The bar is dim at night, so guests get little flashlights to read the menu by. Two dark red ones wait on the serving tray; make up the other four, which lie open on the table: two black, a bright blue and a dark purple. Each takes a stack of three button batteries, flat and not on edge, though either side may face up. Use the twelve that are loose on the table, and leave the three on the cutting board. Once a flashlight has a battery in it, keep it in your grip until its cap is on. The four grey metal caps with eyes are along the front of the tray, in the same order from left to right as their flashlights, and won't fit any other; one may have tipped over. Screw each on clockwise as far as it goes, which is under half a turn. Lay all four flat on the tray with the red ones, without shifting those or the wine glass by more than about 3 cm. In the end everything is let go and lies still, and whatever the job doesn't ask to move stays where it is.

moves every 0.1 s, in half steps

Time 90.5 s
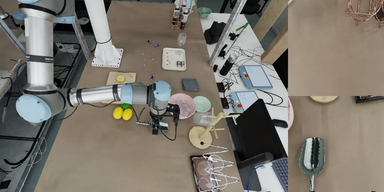C555 R516693336498600495489495401088 L541697734498600503503503400088

R500500500500500500460 L500500500500500500460
R500498500500500500460 L500498500500500500460
R500498500500500500460 L500498500500500500460
hold
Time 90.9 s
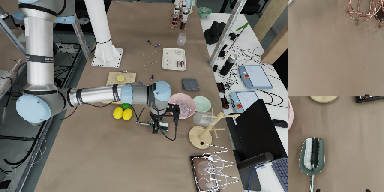C555 R516693336497600495488495401065 L541697734498600503503503400072

R500498500500500500460 L500498500500500500460
R500498500500500500467 L500498500500500500460
R502498500500500500477 L500498500500500500470
R502498500500500500477 L500498500500500500470
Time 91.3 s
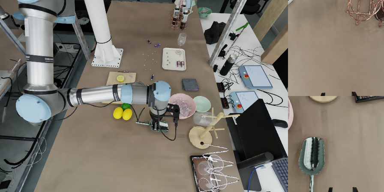C555 R516693336497600495488495401031 L541697734498600503503503400039

R502498502500500500489 L502498500500500500473
L502498500500500500485
hold
hold
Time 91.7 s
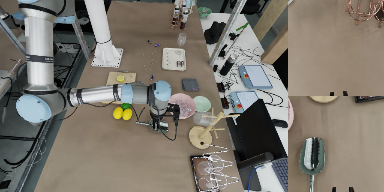C555 R516692336497600495488495401024 L541696734498600503503503400018

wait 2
L501502486
L506506445504500502500
L512512383510502503500
L511518307516504505500
L501524237520504505500
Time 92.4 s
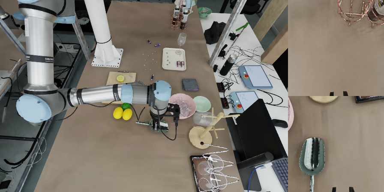C555 R516692336497600495488495401024 L542697722497600506502506400018

L495522276516504505500
L472524237516504503500
L445524211514506501500
L446520265510504499500
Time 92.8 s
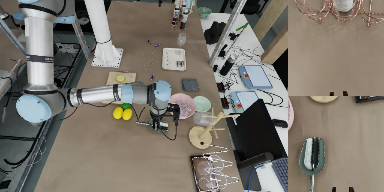C555 R516692336497600495488495401024 L540700691495599513500513401018

L421518241508504497500
L396514238506504498500
L412510295
L398506298502504498500
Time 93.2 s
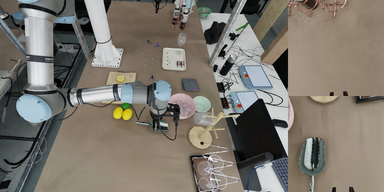C555 R516692336497600495488495401024 L531702662497599516499516401018

L400502324
L414500357498502496500
L435498400
L460498439
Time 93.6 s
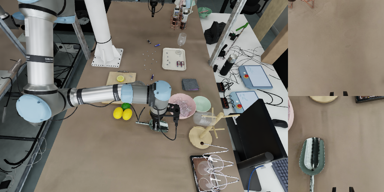C555 R516692336497600495488495401024 L521702644498599516498516401018

L478500467
L487500485
L493500492
L496500496
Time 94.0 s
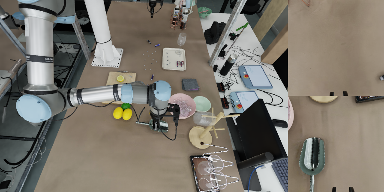C555 R516692336497600495488495401024 L519702641498599515498515401018

hold
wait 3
L503506488
L509516449
L513534391
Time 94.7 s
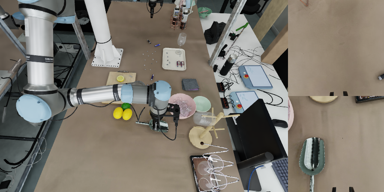C555 R516692336497600495488495401024 L518702640499599515498515401018

L512550319496500498500
L503562243494500496500
L499550280494500496500
L480550229492500497500
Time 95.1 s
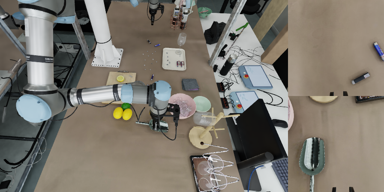C555 R516692336497600495488495401024 L520709614500599513498513401018

L478534295494500498500
L455530240490498499500
L461520300492498499500
L435514244490498499500
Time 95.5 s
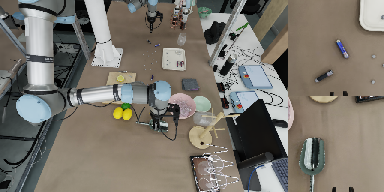C555 R516692336497600495488495401024 L516713586500599510498510401018

L445508303492498499500
L417500253488498499500
L394486226486496501500
L409486276488496501500
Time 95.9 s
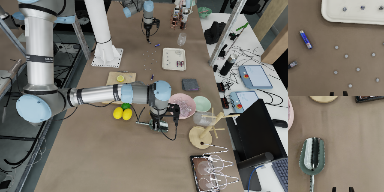C555 R516692336497600495488495401024 L507713558501600505499505400018

L396474270488496503500
L398468294490496503500
L413470331492496503500
L436476380494498500500
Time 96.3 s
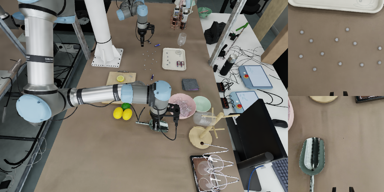C555 R516692336497600495488495401024 L495710533500600501501501400018

L461484426
L479492461
L491496481
L495498492
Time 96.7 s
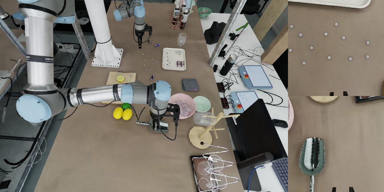C555 R516692336497600495488495401024 L491708526500600500501500400018

hold
hold
hold
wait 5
L504504502500496500500
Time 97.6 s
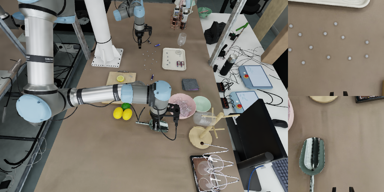C555 R516692336497600495488495401024 L491708526500600500501500400018

L512512499500488500500
L522524497500476500500
L536540496500460500500
L548556497500444500500
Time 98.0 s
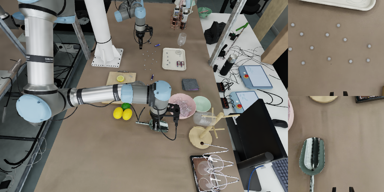C555 R516692336497600495488495401024 L493711526500600500510500400018

L562570500500430500500
L572582503500420500500
L581590507500412500500
L587596512500406500500
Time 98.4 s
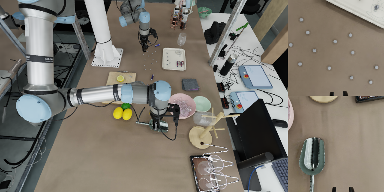C555 R516692336497600495488495401024 L501720526500600500540500408018

L589598518500402500500
L590598524500402500500
L588594528498406500500
L582586531498414500500
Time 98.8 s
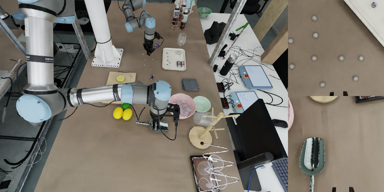C555 R516692336497600495488495401024 L512731529500600500573500432018

L572576529500424500500
L560562526500438500500
L544546521500454500500
L529530514500470500500
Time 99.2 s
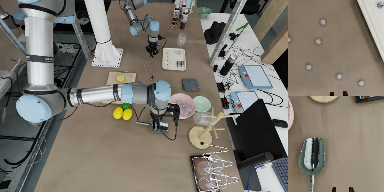C555 R516692336497600495488495401024 L519739532500600500588500452018

L516518507500482500500
L508510503500490500500
L504506502
hold
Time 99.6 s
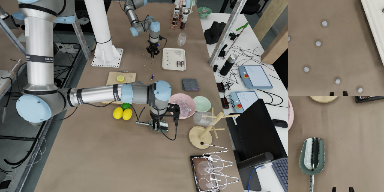C555 R516692336497600495488495401024 L521741533500600500591500459018

hold
hold
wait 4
L502512502
L503536508
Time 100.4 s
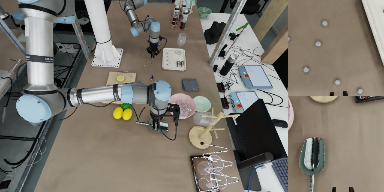C555 R516692336497600495488495401024 L521741533500600500591500459018

L505548512
L503544512
L501532508
L496520504
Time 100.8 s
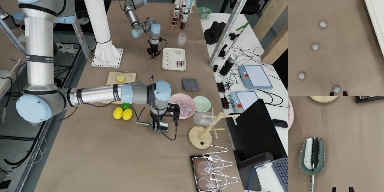C555 R516692336497600495488495401024 L522746534500600500591500459018

L496512502
L496506500
L496504500
L496502500
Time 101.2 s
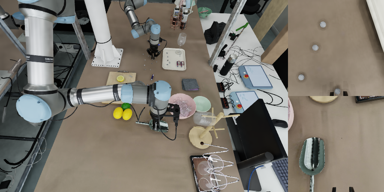C555 R516692336497600495488495401024 L522747535500600500591500459018

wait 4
L500500500
L500502500
hold
hold
L502504500
L502504500
L502504500
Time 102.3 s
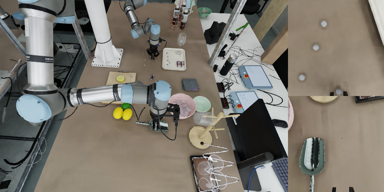C555 R516692336497600495488495401024 L521748535500600500591500459018

L500504500
hold
hold
L500502498
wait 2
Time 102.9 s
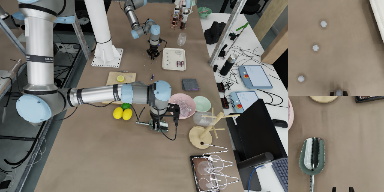C555 R516692336497600495488495401024 L522748535500600500591500459018

hold
L500500498
hold
L500502500
hold
hold
L500504500
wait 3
L500502500
hold
L500502500
hold
L500502500
hold
